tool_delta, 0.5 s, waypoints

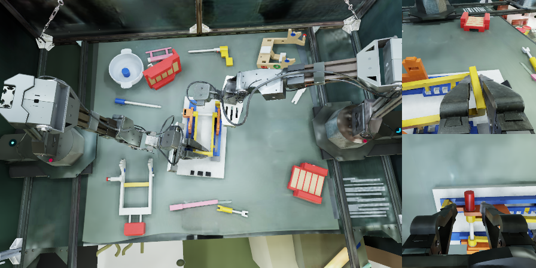R 78 788 283, -12 99 3, -12 1 -99, 31. L 7 797 148, 96 24 -15, -14 -5 -99, 10. Camera 861, -1 97 26, 100 1 0

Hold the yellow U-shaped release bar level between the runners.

R500501492500500499501 L486501501500497503490
